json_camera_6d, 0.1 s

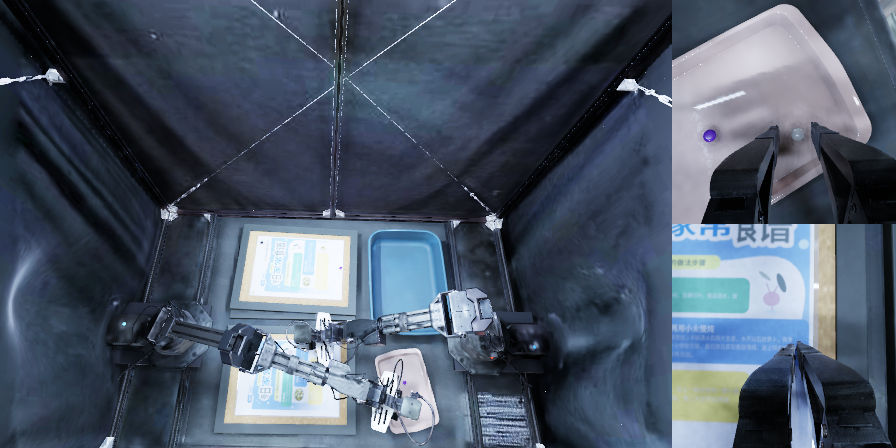R -93 371 1168, -62 37 70, -3 -89 45, 0. L 181 531 1096, 54 52 66, -29 85 -43, 25. Camera 1238, 3 -44 -90
{"right": {"position": [-0.093, 0.371, 1.168], "rotation": [-0.788, -0.255, -0.560, -0.027, -0.895, 0.446], "gripper": 0.000}, "left": {"position": [0.181, 0.531, 1.096], "rotation": [0.788, -0.042, -0.614, -0.292, 0.853, -0.433], "gripper": 0.025}}

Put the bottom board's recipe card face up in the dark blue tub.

{"right": {"position": [-0.088, 0.377, 1.176], "rotation": [-0.805, -0.234, -0.546, -0.036, -0.898, 0.439], "gripper": 0.000}, "left": {"position": [0.184, 0.524, 1.083], "rotation": [0.777, -0.051, -0.628, -0.294, 0.852, -0.433], "gripper": 0.026}}
